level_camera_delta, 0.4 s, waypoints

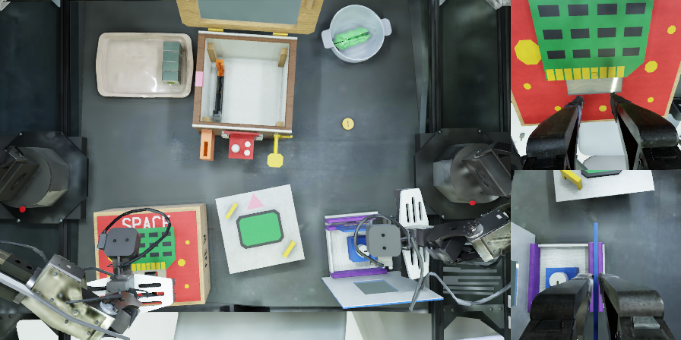R 241 737 -96, -42 91 -4, -7 1 100, 4. L -199 733 -194, 0 100 0, 100 0 6, 25. Camera 886, 2 100 3, 100 -2 0

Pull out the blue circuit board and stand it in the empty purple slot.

R500508499500500499496 L500500500500500500501
